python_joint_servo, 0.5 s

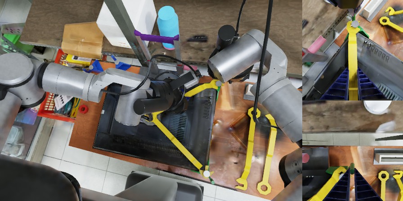R joints -58 -53 53 -84 -61 74 -47, 462 -250 129, 26 -1 -97, -1 -100 1, 11. L joints -84 27 -90 -95 45 48 36, 376 -126 143, 34 -45 -82, -81 -59 -1, 18. Camera 179 -173 854, 22 23 -95, 18 -96 -20
right.servo_j([-1.005, -0.921, 0.918, -1.472, -1.060, 1.294, -0.825])
right.gripper.move(0.011)
left.servo_j([-1.461, 0.473, -1.564, -1.667, 0.794, 0.839, 0.635])
left.gripper.move(0.018)

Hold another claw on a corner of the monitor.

right.gripper.move(0.000)
left.servo_j([-1.471, 0.469, -1.573, -1.674, 0.803, 0.827, 0.665])
left.gripper.move(0.000)
